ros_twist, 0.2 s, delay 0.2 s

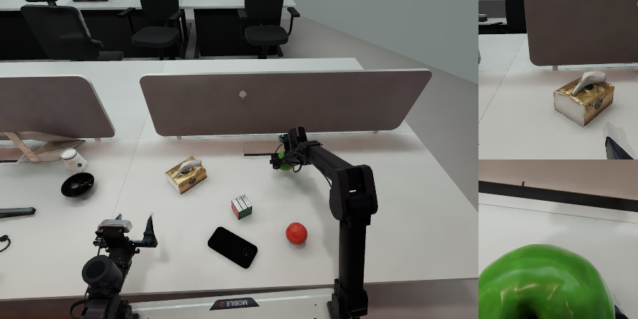R 539 -237 71, 54 6 -84, 12 -99 0, 79. L 248 285 173, 100 -8 -5, -8 -100 -2, 88. Camera -111 -1 820, 67 -4 -74, -6 -100 1

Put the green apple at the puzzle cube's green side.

right_twist: {linear: {x: -0.114, y: 0.067, z: 0.027}, angular: {x: -0.01, y: 0.02, z: 0.12}}
right_gripper: {position: 0.069}
left_twist: {linear: {x: 0.000, y: 0.000, z: 0.000}, angular: {x: 0.00, y: 0.00, z: 0.00}}
left_gripper: {position: 0.088}
